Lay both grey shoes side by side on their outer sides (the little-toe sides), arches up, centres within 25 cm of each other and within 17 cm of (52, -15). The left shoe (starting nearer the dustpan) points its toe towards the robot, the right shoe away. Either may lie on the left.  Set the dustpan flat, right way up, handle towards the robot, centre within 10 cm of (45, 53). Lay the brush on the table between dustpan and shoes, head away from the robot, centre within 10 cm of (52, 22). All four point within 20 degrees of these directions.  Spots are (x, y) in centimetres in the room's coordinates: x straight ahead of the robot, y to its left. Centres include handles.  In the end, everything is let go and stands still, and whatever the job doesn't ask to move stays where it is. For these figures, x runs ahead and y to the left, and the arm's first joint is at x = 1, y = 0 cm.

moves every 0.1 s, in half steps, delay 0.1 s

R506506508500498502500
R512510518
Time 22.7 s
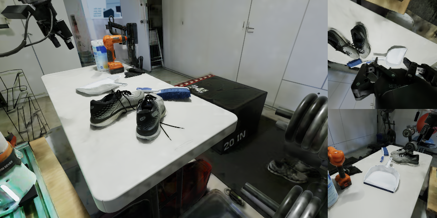C531 R399537430515596522415501553089e343472304

R528526544498494508491
R545538568498490514491
R569554601496484520482
R585566627494482526490
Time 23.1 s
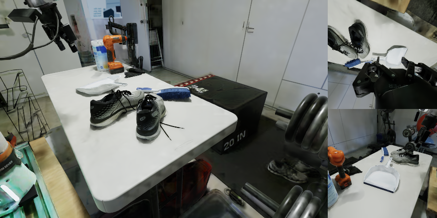C531 R403542435511597522414499550079e349468312

R595574647492480532481
R601580659492478534490
R605582667492478534482
R605582669492478532490
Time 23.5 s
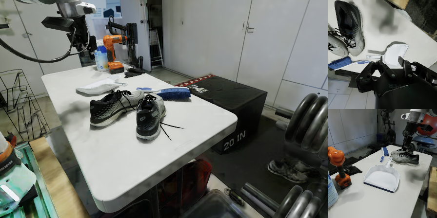C531 R415553452495598519410488542059e366462335

R603580669492478530486
R599578663490476530495
R587566645490478530495
R579556631492480528500
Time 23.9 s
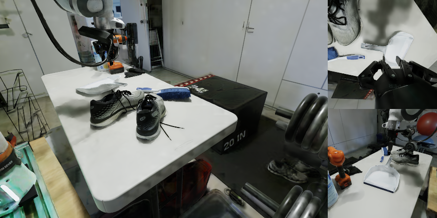C531 R429566473482597513409478534045e385466361

R561538602494484522500
R545522578496488516500
R526504552498492512500
R514492532500494508500
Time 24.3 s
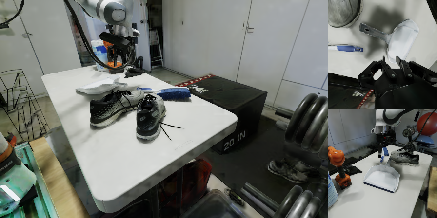C531 R436573484474596509409472531045e397475376

R506486516500496506500
R502484508500496504500
R500486504
R500488504
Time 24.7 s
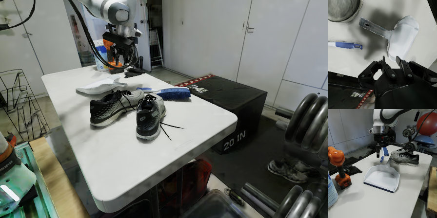C531 R437572486473596509409472530045e398478378

R502492504
R502498504
hold
hold
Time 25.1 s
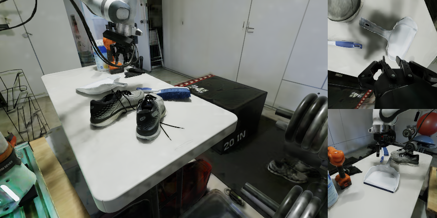C531 R437571486472596509409470529045e399478378

hold
hold
hold
hold
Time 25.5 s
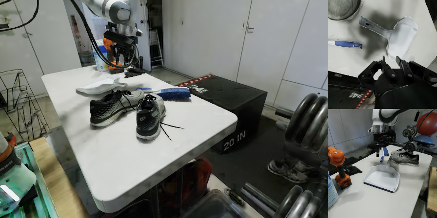C531 R437572487471595508409470529045e399479379

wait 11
R496506496
R492516494
R480544490
R470570486
R464590488
R460602492
R464598500
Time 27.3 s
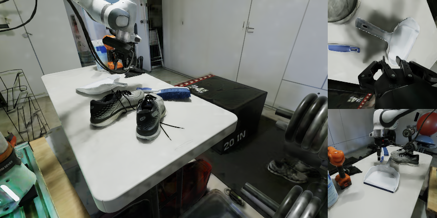C531 R433581484470595507409469529045e399479379

R470592506
R478578510
R484566512506500498500
R492548512506500498500
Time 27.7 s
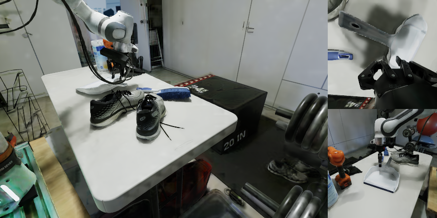C531 R428593484470595507409470529045e399480381

R496534512506500498500
R498522512
R498516512
R498514512
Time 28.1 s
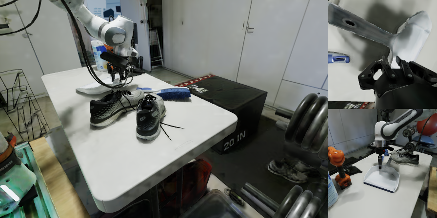C531 R428595484470595507410469529045e399481382

R498516512
R498514508
R498512506
R500508504502500498460
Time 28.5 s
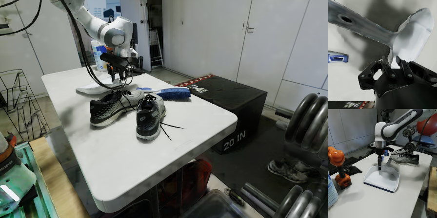C531 R427597485471595508409469529045e399481382

R500506504502500498460
R500504502500500500460
R500502502500500500467
R500502500500500500476
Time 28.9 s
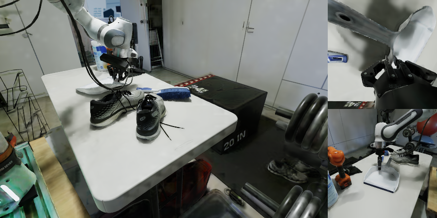C531 R427597485471595509409470529015e399481382

R500500502500500500485
R500500500500500500492
R500500500500500500492
R500500500500500500492
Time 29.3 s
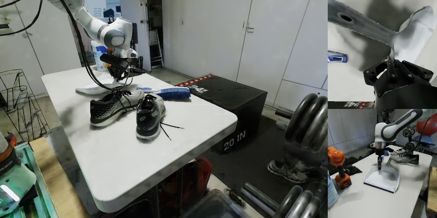C531 R428597485471595509409470529008e399481382

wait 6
R500494500
R500486500
R500466500
R500444500
R500424500
R498410496
R496418492
R496432488
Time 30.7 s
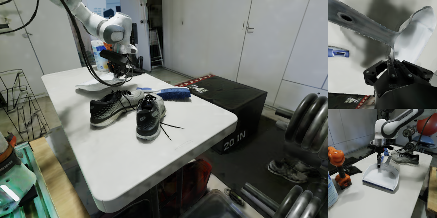C531 R428590487472595511408470527008e398479381

R496454486494502502492
R498470486494504502492
R498478486494504502492
R498480486494504502492
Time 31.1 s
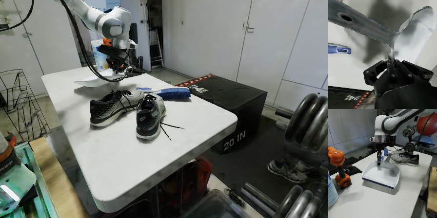C531 R428586487472595511408470526008e397478379

R498480486494504502492
R498480486494504502492
R500480488494504502492
R502484492
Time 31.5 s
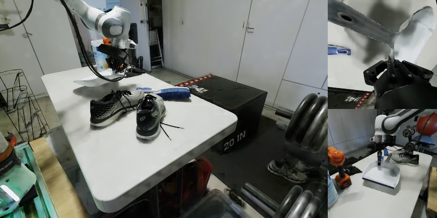C531 R427585486471595510409469528008e397478379

R504490496
R506498498
R504504498
R504506500
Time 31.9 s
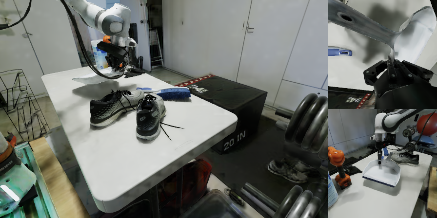C531 R427583485471595509409469529008e397477378

R502506500
R502506500
R500504502
R500504502
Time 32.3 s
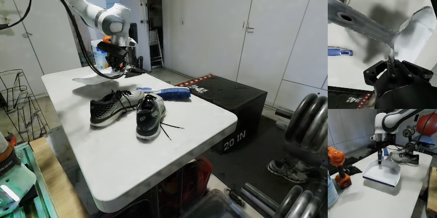C531 R428583485471595509409470529008e397477378

R500504502
R500504502
R500504502
hold
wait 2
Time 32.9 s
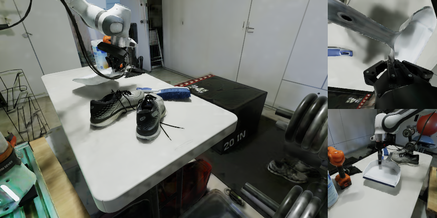C531 R428584485471595509409470529008e397477378

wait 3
R492494504502506500492
R486490506502512500492
R462478508502530500492
R440468510502546500492
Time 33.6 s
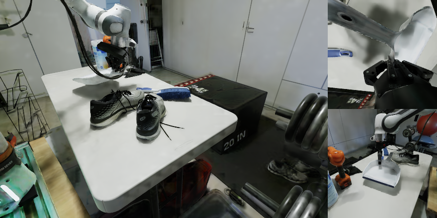C531 R427584485471595509411470534008e396477378

R410462509504564498492
R386460503504578500492
R368468495504588500492
R360476489504594500492
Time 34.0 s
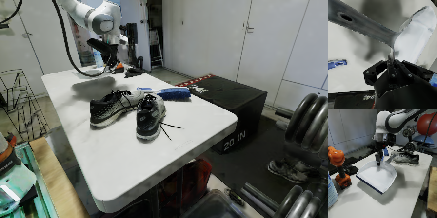C531 R414579491477596518427471562008e389473375

R358484485504598500492
R364490483504598500492
R408494479504572498492
R420498479504568498492
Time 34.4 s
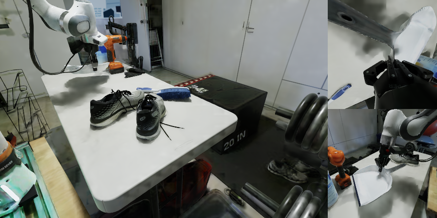C531 R392578493487596526462471588008e380468370

R454498478504550498492
R446500484504558498492
R454498486504546498492
R438506490504556498492
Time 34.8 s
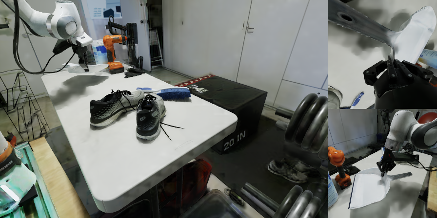C531 R384579492495596528487472595008e376467368

R448506490504546498492
R438514492504556498492
R450514492506546500492
R442532496506554500492
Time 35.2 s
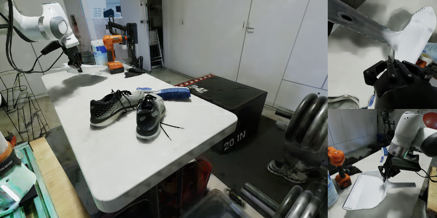C531 R374580492504596527511472595008e374467369

R434550501506560500492
R440566502506556500492
R446574504504546502492
R468568510504530502492
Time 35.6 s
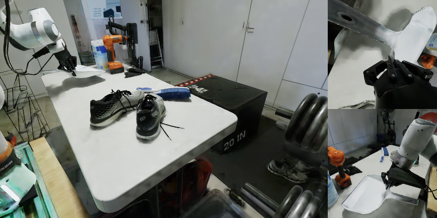C531 R364588491512596526537472589008e371469372

R488560514504518502492
R500544514506508502492
R504534512506502502492
R502520510
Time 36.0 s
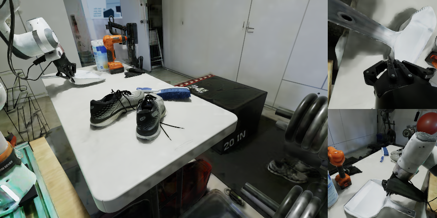C531 R363596492514596525544472585008e370472377

R498512506
R496508504
R496508502
R496508502502500500537
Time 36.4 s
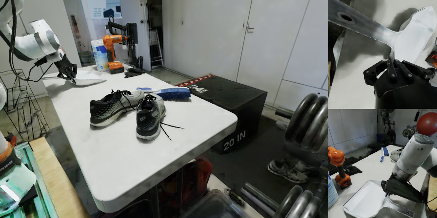C531 R363597492514596525544471585008e370472378

R496508502502500500537
R496508502502500500536
R498506500502498500527
R498506500502500500518
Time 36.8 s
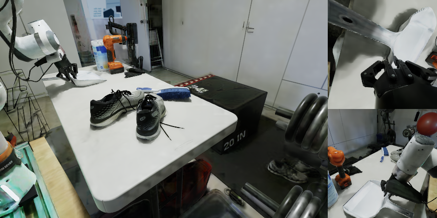C531 R363597493514595526543470585035e370473379

R500504498502500500510
R500502496
R500500494
R500500494
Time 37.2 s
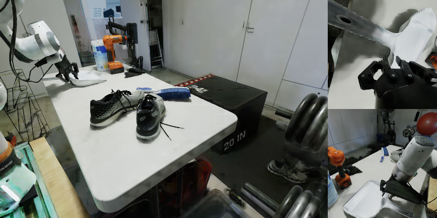C531 R363597493514595527543470585045e369473379

R500500494
R500500494
R502498494
R502498496
R502496498
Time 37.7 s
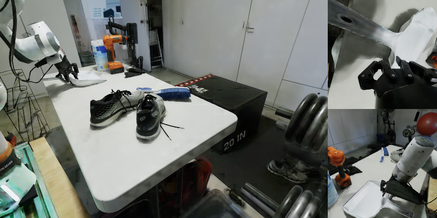C531 R363598493514595527544470585045e369473379

R500496498
R500494498
R500494498
R500496498
R500496498
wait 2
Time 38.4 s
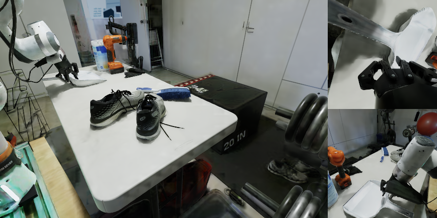C531 R363597493514595527544469585045e369472378

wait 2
R500494496
R498486494
R494462488
R492442482
R502424470496500502500
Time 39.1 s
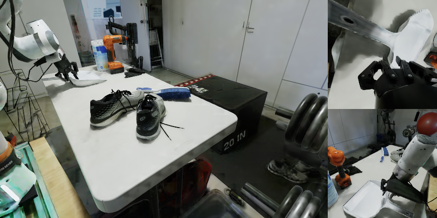C531 R363594493514595529543468584045e369471376

R514414460494500502500
R550424452490498504500
R582436447488496504500
R622462445486496506500
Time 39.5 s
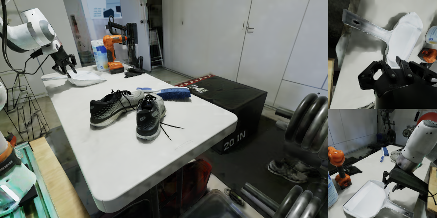C531 R370581488514595527544470584045e371467367

R648480445486496506500
R662494447484494508500
R664498449484494508500
R662498453484494508500
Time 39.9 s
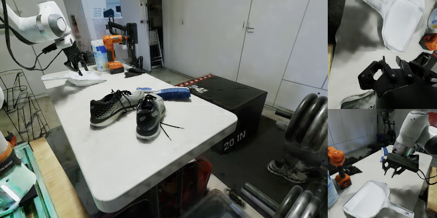C531 R392579481512597522545475586045e374465362

R658498455486494510500
R654496457486492510500
R654492463486492510500
R656490469486492510500
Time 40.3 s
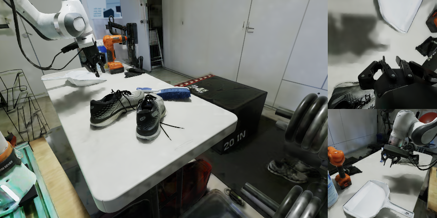C531 R418579473510598516545481587045e379465360

R658492473486494510500
R660498479486494512500
R662504483486492512500
R666508485486492512500
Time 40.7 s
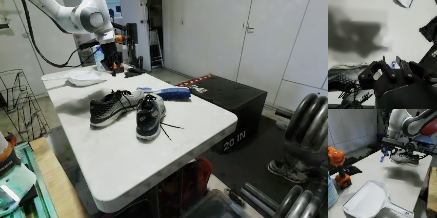C531 R445576464508599510545488589045e385466363

R672508485486492512500
R670510487486492512500
R670508489488492512500
R650510495490492512500
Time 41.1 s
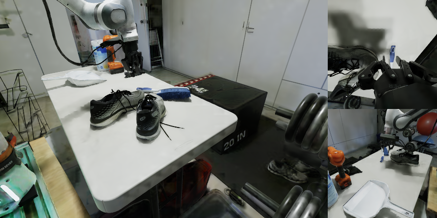C531 R468576458506600504544494589045e392470368

R634510501490494512500
R598512509492494512500
R570512515496494512500
R538512522498492510500
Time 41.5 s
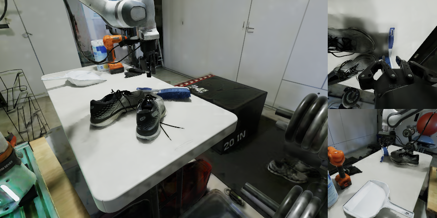C531 R485576455504600500544498590045e400475373

R518510522500492510500
R506508520500494508500
R502506518500494508500
R502506516500494508500
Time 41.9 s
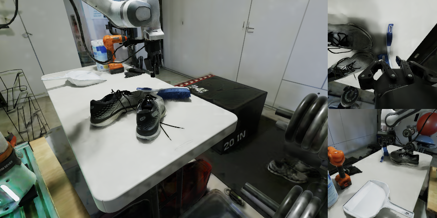C531 R487576456503600500544499590045e402477375

R500508516500494508500
R504508516500496506500
R506506512
R506504506
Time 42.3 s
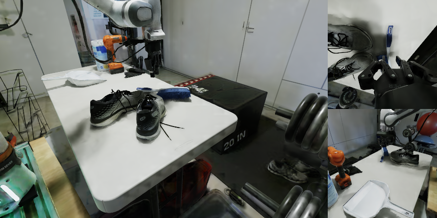C531 R487577457500600499542501591045e403479376

R504500502
hold
R496496500
R494496500
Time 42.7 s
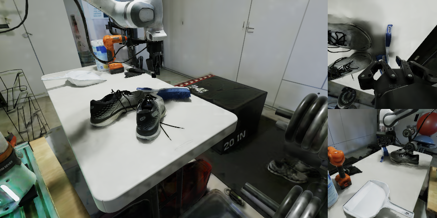C531 R488577458500600499541501591045e404480377

R494498498
R496498498
R496498496
R498498496
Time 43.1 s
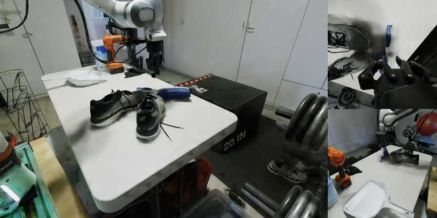C531 R488577458500600500541500591045e404480377

R498498496
R496498496
R496498496
R496498496
R496498496
R496498496
R496500496
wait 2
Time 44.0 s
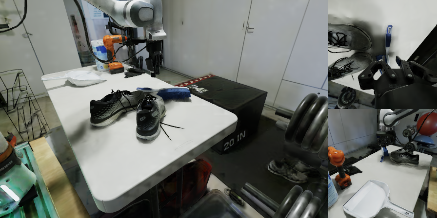C531 R487577458500600500541501591045e404479377

hold
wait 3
R498512504
R496522504
R488550508
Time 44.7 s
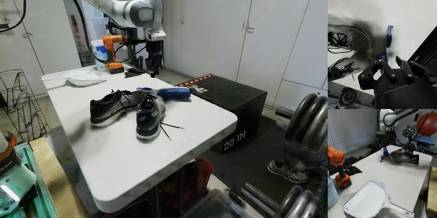C531 R486578457499600499542501591045e404479377

R484576512
R488594514
R494606514
R502598514
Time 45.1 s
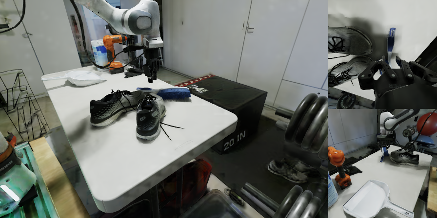C531 R483588457499600499541502591045e404480378

R508588514
R510564514
R512544514
R510526514
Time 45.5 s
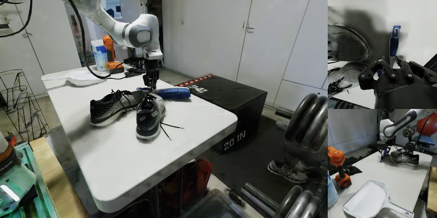C531 R482598457499600498541502591045e405483381

R510516516
R510514516
R510514514
R510514514
R510514514
R508514514504502498460
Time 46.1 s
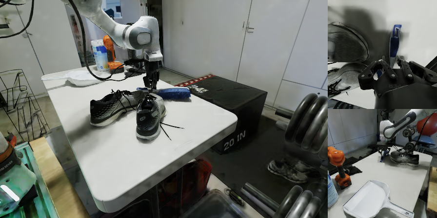C531 R482599457499600498541502591045e406484381

R508514514504502498460
R508514512504502500460
R506510508502500500467
R506504506500500500476
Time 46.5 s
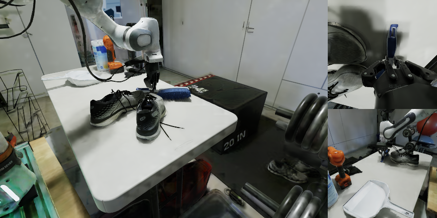C531 R483600459499600500542500591023e406484382

R504498504500500500477
R504498504500500500477
R504498504500500500477
R504498504
R504498504
R504498504
R504498502
R504498502
hold
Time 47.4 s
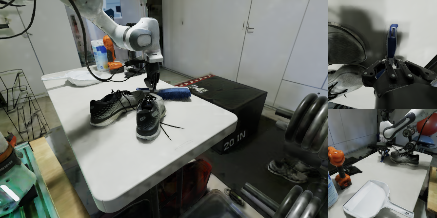C531 R483600459499600500542500591023e406484382

R502492500
R502486498
R500464496
R500446496
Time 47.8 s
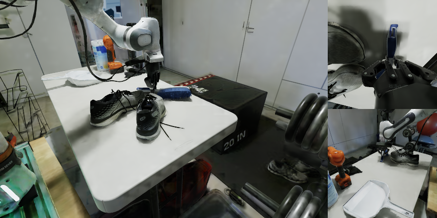C531 R484599460500600501542499591023e406484382

R496428492
R494416486
R492424482
R490438480
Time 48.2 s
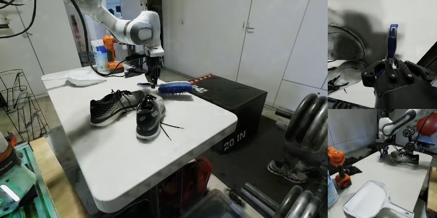C531 R485590462500600502542498591023e406483381

R490460478
R490476478
R490486478
R490488478
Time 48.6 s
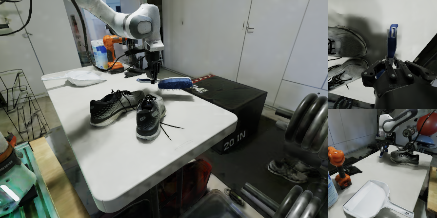C531 R484588461500600502542499591023e405482379

R492488482
R494488486
R496492488
R496498492
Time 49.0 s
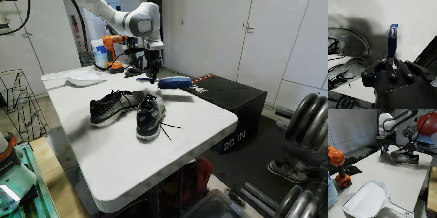C531 R484586459499600500542500591023e404481379

R496502494
R498504498
hold
hold
